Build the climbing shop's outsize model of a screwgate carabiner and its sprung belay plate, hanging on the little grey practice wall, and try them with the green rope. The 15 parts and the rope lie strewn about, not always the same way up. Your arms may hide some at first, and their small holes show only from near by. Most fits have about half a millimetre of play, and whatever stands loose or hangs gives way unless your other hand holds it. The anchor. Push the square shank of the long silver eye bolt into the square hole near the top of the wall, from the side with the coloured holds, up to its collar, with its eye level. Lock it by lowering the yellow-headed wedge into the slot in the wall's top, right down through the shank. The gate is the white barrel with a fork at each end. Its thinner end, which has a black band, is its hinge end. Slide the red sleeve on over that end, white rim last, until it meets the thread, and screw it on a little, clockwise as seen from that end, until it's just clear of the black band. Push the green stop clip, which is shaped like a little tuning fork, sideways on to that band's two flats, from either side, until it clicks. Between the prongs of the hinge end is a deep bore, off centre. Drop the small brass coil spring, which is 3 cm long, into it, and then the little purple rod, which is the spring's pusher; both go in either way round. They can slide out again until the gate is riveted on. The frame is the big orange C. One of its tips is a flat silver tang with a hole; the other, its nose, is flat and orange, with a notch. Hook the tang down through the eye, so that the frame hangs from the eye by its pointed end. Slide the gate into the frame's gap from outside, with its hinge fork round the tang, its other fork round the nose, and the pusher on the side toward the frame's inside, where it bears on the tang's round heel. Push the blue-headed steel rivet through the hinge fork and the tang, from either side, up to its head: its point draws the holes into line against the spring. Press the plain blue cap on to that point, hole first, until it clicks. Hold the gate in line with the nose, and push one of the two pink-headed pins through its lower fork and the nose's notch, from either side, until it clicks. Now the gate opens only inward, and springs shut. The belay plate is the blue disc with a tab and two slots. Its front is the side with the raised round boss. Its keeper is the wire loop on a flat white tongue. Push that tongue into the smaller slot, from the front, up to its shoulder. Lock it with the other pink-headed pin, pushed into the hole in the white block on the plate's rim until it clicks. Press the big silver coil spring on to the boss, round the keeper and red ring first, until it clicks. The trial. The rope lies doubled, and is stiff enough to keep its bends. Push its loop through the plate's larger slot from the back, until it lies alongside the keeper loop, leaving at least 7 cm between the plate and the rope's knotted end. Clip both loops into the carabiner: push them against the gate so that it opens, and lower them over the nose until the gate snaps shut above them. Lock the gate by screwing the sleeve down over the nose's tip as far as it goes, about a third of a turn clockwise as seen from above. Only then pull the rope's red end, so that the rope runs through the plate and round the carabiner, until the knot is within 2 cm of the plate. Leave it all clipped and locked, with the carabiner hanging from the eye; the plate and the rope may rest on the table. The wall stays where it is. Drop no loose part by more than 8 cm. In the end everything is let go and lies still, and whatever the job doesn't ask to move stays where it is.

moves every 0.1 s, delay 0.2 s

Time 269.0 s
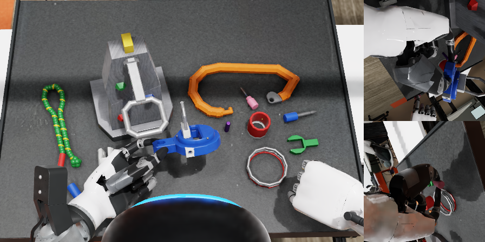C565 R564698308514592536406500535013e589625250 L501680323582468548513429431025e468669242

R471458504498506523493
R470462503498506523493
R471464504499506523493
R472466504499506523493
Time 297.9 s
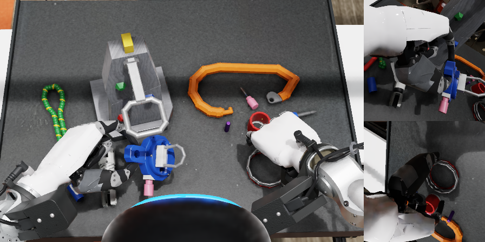C565 R546701323499600497447502585087e582639266 L490680319591540512502524403026e449663244

R506497506 L495498503
R506497506 L495498503
R505497506 L495498503
R504497504 L495498503
R503498502 L495498503
R502499502 L495498503
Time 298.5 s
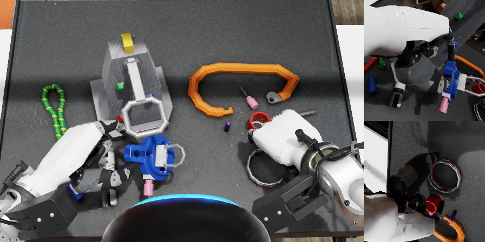C565 R546701324499600499447501585087e582639266 L490680319591540512502525403026e449663244

R501499502 L495498503
R501499502 L496498503
L498499502
hold
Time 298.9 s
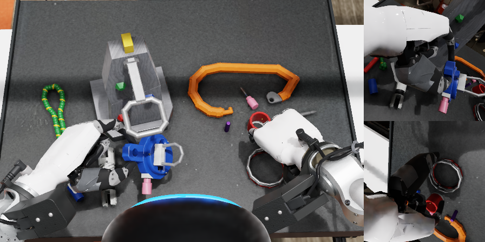C565 R547701324500600499448501585087e582639266 L489680320590541513503525403026e449662244

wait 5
R500506501
R501512502
R501514501501500500500
R501514499
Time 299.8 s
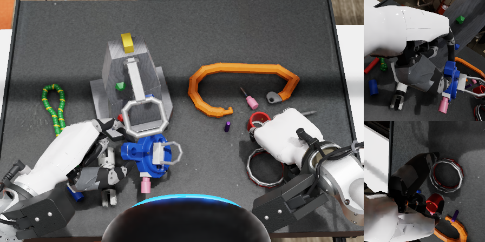C565 R547702325499600500449500586087e582640266 L489679320590540514503525403026e449662244

R500511498
R501512497
R500509497
R500510496
